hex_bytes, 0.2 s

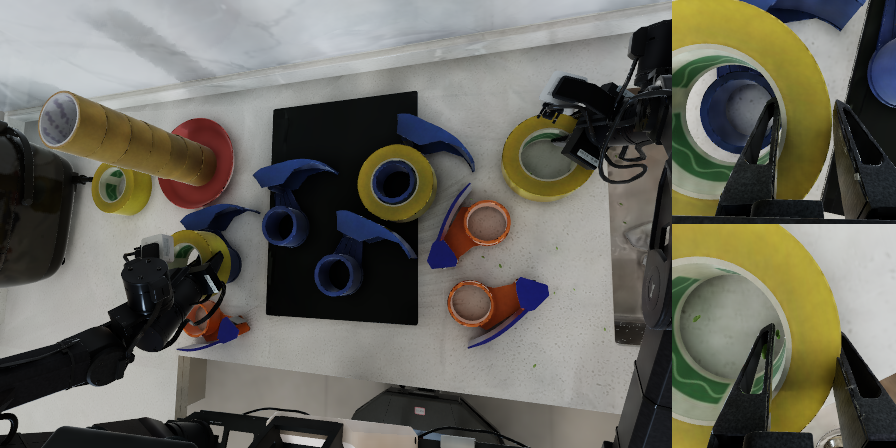R 126 681 210, -40 88 26, 53 -1 85, 31. L -464 602 16, -9 81 58, 98 -2 18, 29. Camera 719, -34 93 11, 94 34 0

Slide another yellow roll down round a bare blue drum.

800800800800800800FFF7DF8088438137F780AFFF
